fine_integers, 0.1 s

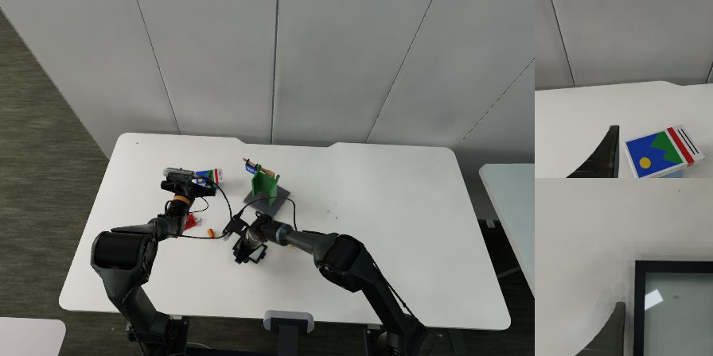R 287 105 18, 11 22 -97, 88 -47 -1, 82. L 450 278 191, 94 -8 -32, -9 -100 -2, 92. Camera -80 48 1042, 53 0 -85, 4 -100 3
28674,10522,1759,-25676,-15350,-3104,8163,44951,27841,19077,25198,-1349,18008,9193

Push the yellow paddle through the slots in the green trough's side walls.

28539,9982,2874,-25682,-15391,-3063,8194,44955,27826,19065,25199,-1352,18005,9242
